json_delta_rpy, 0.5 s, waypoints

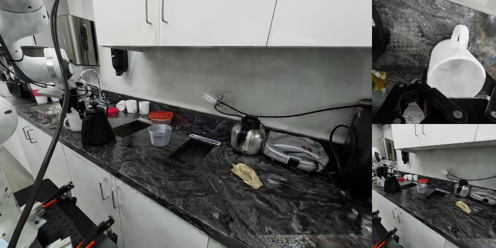R 398 439 75, 11 3 -99, -27 96 0, 80. Camera 25 -483 384, 81 47 -36, 52 -85 6

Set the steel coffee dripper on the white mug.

{"arm": {"position": {"x": 7.4, "y": 6.5, "z": 15.4}, "rotation": {"roll": 1.0, "pitch": -1.5, "yaw": 0.0}, "grip": 1.00}}
